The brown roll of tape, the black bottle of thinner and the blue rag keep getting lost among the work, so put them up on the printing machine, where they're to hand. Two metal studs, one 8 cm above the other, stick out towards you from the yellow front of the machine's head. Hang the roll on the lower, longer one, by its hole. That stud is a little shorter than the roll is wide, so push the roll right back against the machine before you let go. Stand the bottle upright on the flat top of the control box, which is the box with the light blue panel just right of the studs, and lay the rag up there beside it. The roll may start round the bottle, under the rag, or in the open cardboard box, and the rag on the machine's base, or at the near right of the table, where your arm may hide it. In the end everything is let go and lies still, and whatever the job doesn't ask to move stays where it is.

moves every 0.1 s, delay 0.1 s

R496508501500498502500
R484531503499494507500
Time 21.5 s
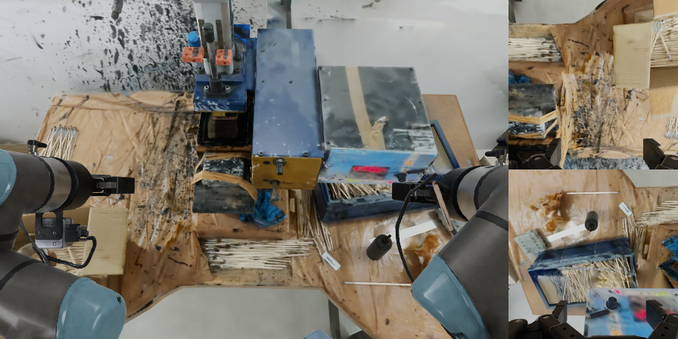C559 R572636323505586550400503505087 L427642331502589546400501502088

R467562504499488514500
R446593503499482522500
R426617501500477530500
R437596499501481525500
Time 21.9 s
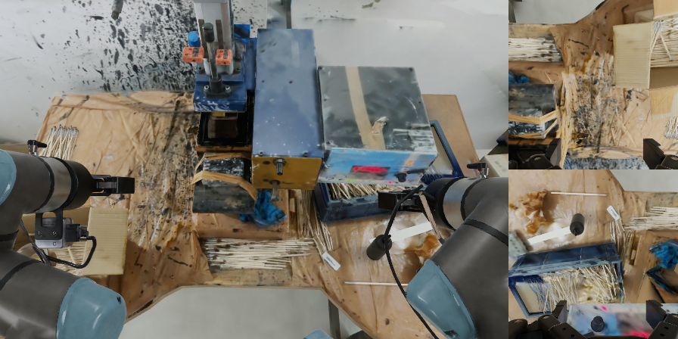C559 R565649324492587549400493496087 L427642331502589546400501502088

R427601495503481529500
R421598491506483530500
R416596488508485532500
R420586487509488530500
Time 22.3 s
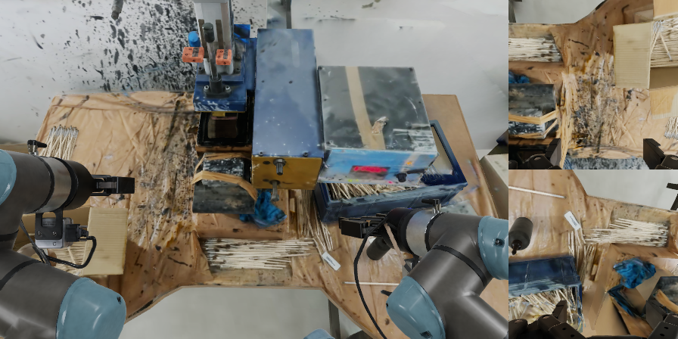C559 R547674324463580547407470479087 L427642331502589546400501502088

R435565489507491524500
R456543492505495517500
R474524495503497510500
R487513497502499505500
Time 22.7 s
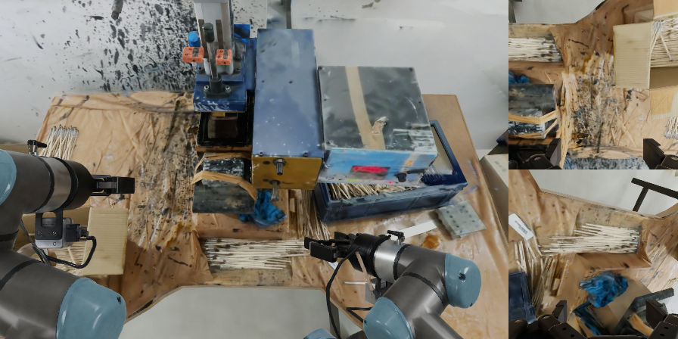C559 R531691321443567548418453469087 L427642331502589546400501502088

R494506498
R497503499
hold
hold
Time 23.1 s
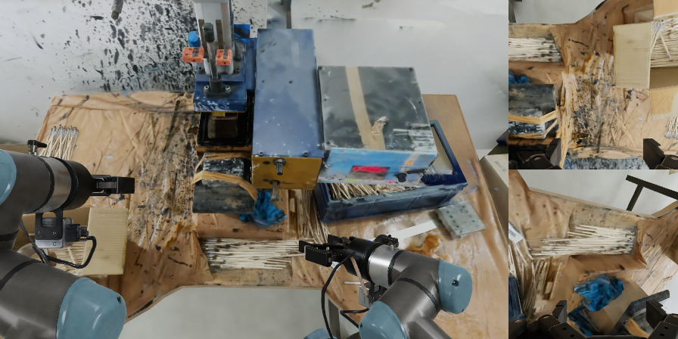C559 R529693321441565548419451468087 L427642331502589546400501502088

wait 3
R500500503501497499500
R496501508505490496500
R490504517511480493500
R481508526518469489500
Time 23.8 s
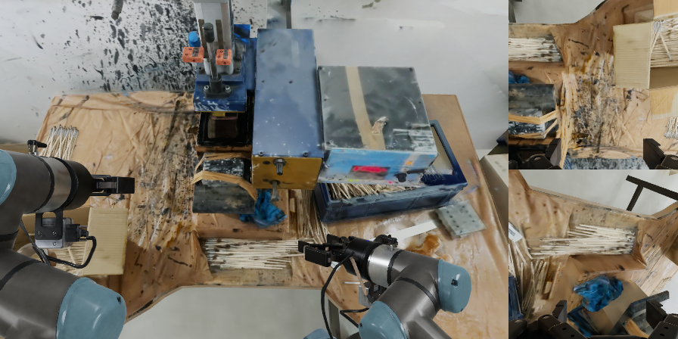C559 R528694321440564548420452465087 L427642331502589546400501502088

R471515535524459486500
R460523540529453485500
R450530542532450485500
R444535539532451487500
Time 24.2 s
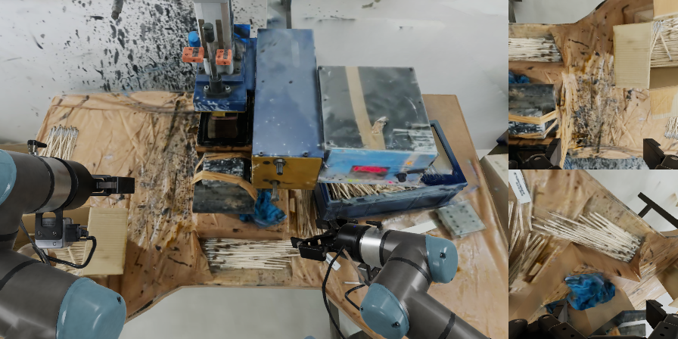C559 R523697329434564540431469435087 L427642331502589546400501502088

R445536532529456489500
R453530523523466493500
R467522514516477495500
R480513508509486498500
